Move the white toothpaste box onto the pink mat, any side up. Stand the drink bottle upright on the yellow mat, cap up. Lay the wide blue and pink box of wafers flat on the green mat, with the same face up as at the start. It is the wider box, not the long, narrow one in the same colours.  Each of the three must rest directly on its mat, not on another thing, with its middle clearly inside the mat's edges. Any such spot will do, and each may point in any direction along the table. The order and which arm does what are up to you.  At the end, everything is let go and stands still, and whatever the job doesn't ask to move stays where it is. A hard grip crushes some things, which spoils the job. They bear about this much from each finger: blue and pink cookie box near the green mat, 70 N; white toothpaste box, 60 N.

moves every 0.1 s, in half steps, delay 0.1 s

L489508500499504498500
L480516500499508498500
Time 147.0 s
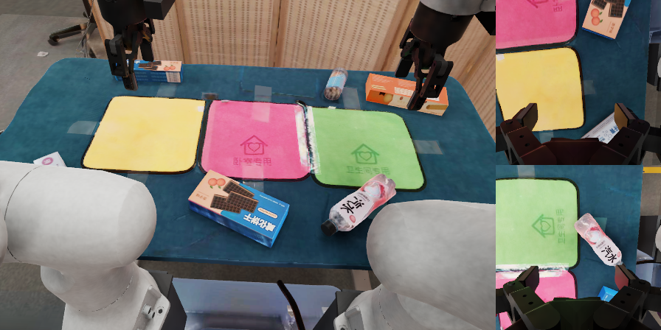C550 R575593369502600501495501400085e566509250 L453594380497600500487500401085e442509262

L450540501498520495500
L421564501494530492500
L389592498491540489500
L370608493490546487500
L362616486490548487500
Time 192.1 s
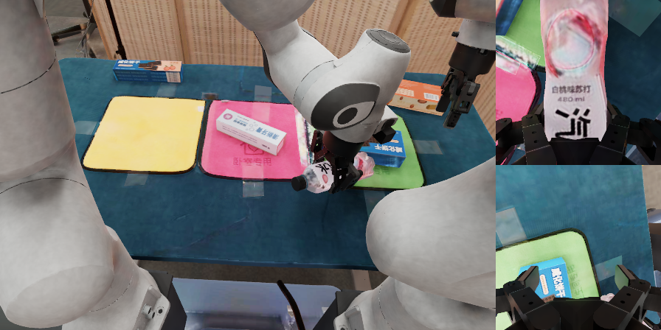C550 R613624385493595471471470409085e578503308 L545645361491600498542502409057e473507316

L357436558482544543490
L358436560485546544490
L357436563488546545490
L357438563488546547490
L355438564491544548490
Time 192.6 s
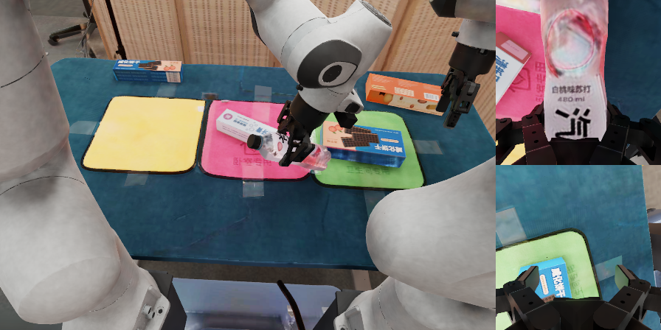C550 R613624385493595471471470409085e578503308 L520638374462592496516503401057e469506317

L356440565493544547490
L356442565496544548490
L356444565498544549490
L353448563500544548490
L348452558501544550490
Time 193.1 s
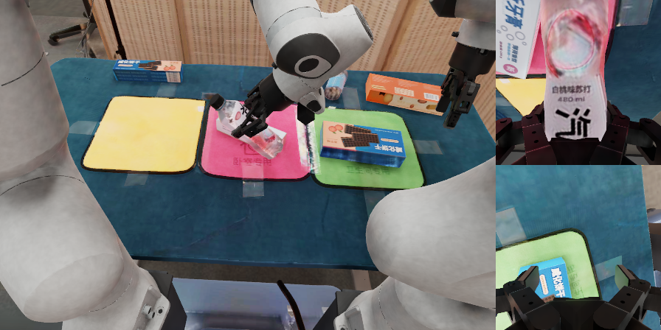C550 R613624385493595471471470409085e578503308 L498632388438578509491504401057e468506319

L347454554505542550490
L346454552507542549490
L345452551511542548490
L344450549513542547490
L345446546518540545490
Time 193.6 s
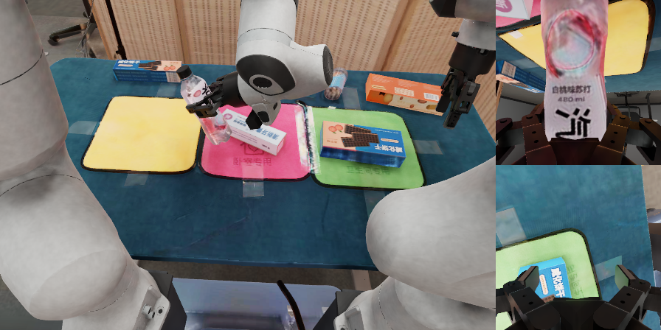C550 R613624385493595471471470409085e578503308 L470627405422551537458502409057e465506321

L346444544524540542490
L359452538524538538490
L367458532524534533490
L396480519521526526490
L423498509515518519490
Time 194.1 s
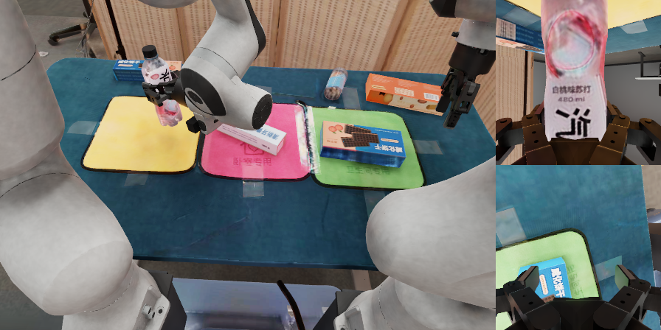C550 R613624385493595471471470409085e578503308 L445623417426524563435500424057e461506323

L453514499510510513490
L476524496508504507490
L487522495507500506490
L489516496507500506490
L494506501505500506490
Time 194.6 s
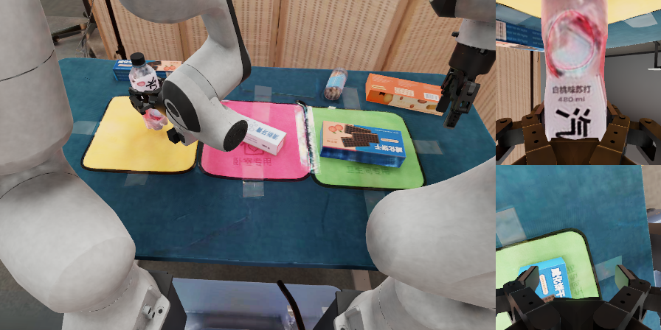C550 R613624385493595471471470409085e578503308 L438629417429518568431500428057e463508328

L495500502504500505490
L497492503506498504490
L497488503506498504490
L496484502506498504490
L496482500506498504490
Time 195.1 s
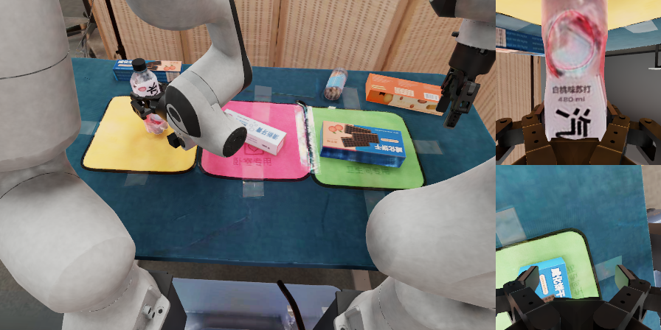C550 R613624385493595471471470409085e578503308 L438632417429518568430499428057e466510331

L495480498504498505490
L495480498504498505490
L495480498504498505490
L495480498504498505490
L495480498504498505490
L495480498504498505490
L495484498
L494488496
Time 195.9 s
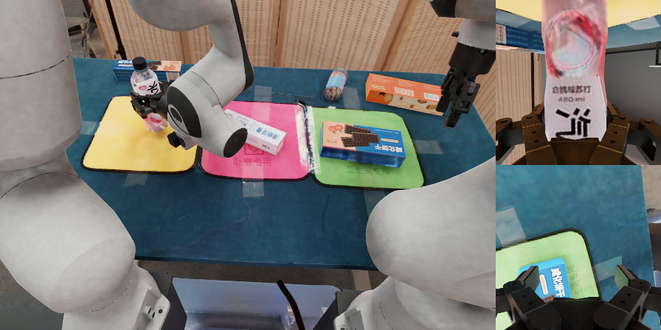C550 R613624385493595471471470409085e578503308 L438631418429516569430500428057e466510331

L493492494
L493494494
L493494494
L493494494
L493494494
L496494495
